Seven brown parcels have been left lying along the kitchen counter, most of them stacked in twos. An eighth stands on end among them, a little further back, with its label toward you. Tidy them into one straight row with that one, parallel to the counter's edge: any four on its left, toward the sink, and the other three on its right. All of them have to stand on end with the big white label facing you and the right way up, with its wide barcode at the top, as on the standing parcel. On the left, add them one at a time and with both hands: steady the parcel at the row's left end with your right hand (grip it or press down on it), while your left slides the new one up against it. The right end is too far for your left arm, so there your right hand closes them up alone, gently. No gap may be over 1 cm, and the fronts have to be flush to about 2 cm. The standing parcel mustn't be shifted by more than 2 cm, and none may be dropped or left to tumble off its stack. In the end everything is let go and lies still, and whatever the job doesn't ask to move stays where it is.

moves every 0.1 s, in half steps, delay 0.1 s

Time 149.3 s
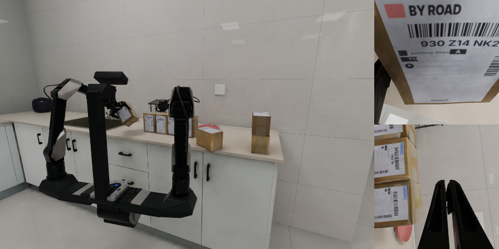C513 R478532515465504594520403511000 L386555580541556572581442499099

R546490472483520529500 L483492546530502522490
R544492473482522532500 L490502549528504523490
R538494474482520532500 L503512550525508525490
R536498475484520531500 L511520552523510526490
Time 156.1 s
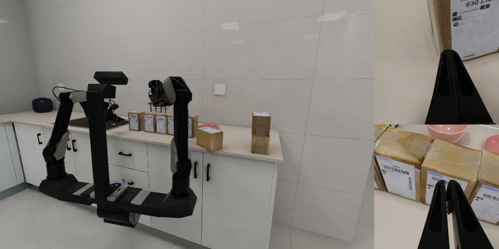C513 R463536549517527595598490486000 L376572598554529579581510442000

R461504550 L474518535509514504500
R451510561503498501500 L463528546509514504500
R465512543 L472520534506506501500
R466512544 L486512534503508501500
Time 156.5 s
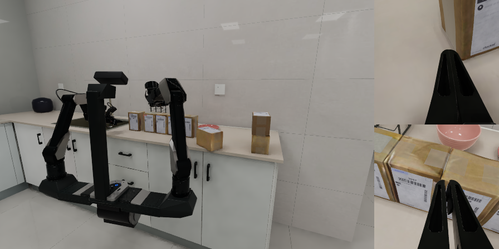C513 R456537558516526595599491486000 L372576604561527575575514435000

R459506551503500501500 L503508538503516501500
R451510561504500502500 L501512551503516501500
R465514543 L498514534500510500500
R468516543503500501500 L510510531494508499500
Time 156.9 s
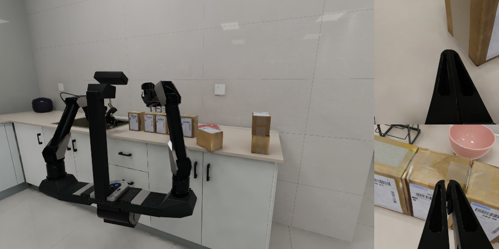C513 R449539567515524596599492486000 L374578610569526568567515427000

R463512551 L524508532488512496500
R452516560504498502500 L533508538487516494500
R465518543 L523508526491510496500
R468522543503500501500 L519504516493506497500
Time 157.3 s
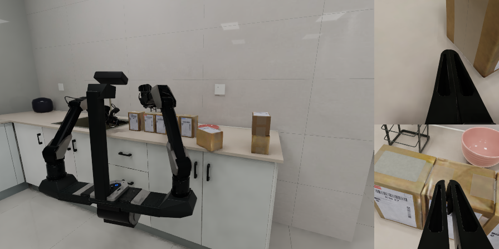C513 R442541576515522596599494486000 L378580616575529560561507421000

R463520551505500504500 L521500511491508496500
R457526560506500506500 L525500513491508496500
R469526541 L518502510493504497500
R470532540503500501500 L509500504
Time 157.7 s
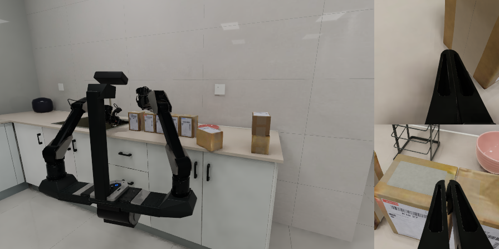C513 R435545585515519597599497485000 L382581618578531555557501418000

R467530546507502503500
R469530545505502504500
R475542536501500502500
R484540527503500501500
